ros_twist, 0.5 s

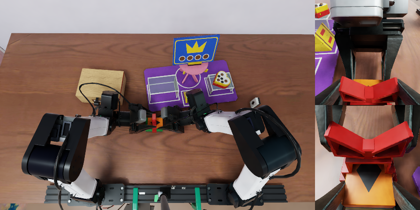R 270 15 41, -3 87 -49, 100 3 -1, 44. L 268 48 83, 3 -96 -26, -100 -3 0, 50. Camera 67 36 793, 35 -1 -94, 0 -100 1

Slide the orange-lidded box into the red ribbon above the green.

right_twist: {linear: {x: 0.001, y: 0.000, z: -0.001}, angular: {x: 0.00, y: 0.00, z: 0.00}}
right_gripper: {position: 0.000}
left_twist: {linear: {x: 0.000, y: 0.000, z: 0.000}, angular: {x: 0.00, y: 0.00, z: 0.00}}
left_gripper: {position: 0.008}
